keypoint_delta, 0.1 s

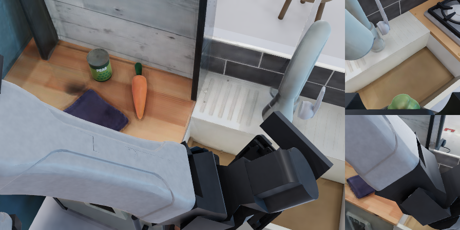R 128 577 204, 51 71 49, 62 8 -78, 43. Camera 766, 0 86 51, 100 0 0

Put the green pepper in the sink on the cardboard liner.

R534506494494503496485503516
